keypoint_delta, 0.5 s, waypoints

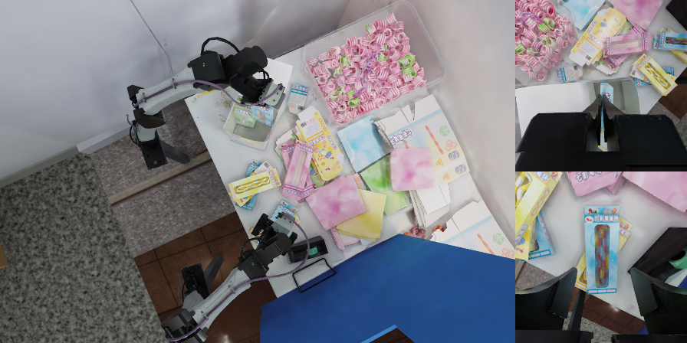R 63 1179 -135, 36 81 47, 85 -7 -53, 86. L 30 962 268, 69 65 -32, -43 2 -90, 2. Camera 1284, 0 100 7, 100 0 0

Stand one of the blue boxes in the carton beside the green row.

R502505502490504497498507493 L504512505506501511501501504
